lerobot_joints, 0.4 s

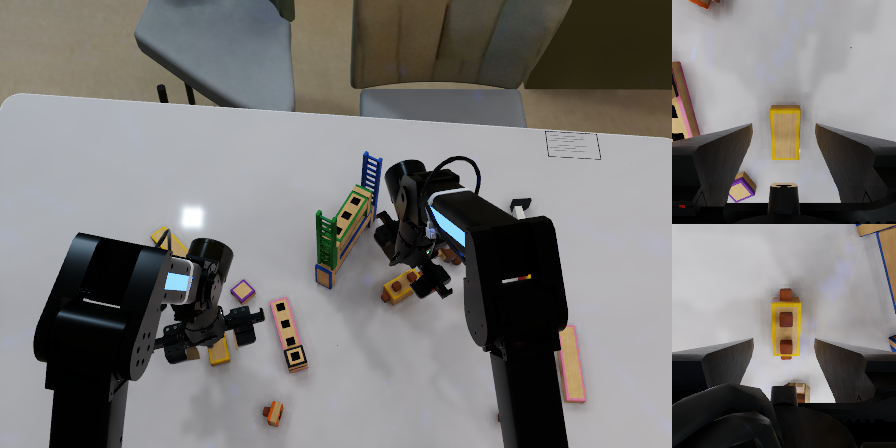R joints 12 147 109 -49 3 70, 461 -152 68, -1 1 -100, 86 50 0, 58. L joints -14 134 71 -24 4 -27, 351 159 44, -2 -2 -100, -23 97 -2, 58. Camera 6 -11 1023, 50 -2 -86, -4 -100 1
{"right_j1.pos": 12.3, "right_j2.pos": 146.7, "right_j3.pos": 108.7, "right_j4.pos": -48.9, "right_j5.pos": 3.0, "right_j6.pos": 70.0, "right_grip.pos": 69, "left_j1.pos": -13.7, "left_j2.pos": 134.5, "left_j3.pos": 70.7, "left_j4.pos": -24.1, "left_j5.pos": 3.9, "left_j6.pos": -26.6, "left_grip.pos": 70}

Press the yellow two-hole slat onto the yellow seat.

{"right_j1.pos": 12.3, "right_j2.pos": 147.0, "right_j3.pos": 108.7, "right_j4.pos": -48.4, "right_j5.pos": 3.3, "right_j6.pos": 70.0, "right_grip.pos": 71, "left_j1.pos": -13.8, "left_j2.pos": 134.4, "left_j3.pos": 70.4, "left_j4.pos": -23.2, "left_j5.pos": 3.0, "left_j6.pos": -26.7, "left_grip.pos": 71}
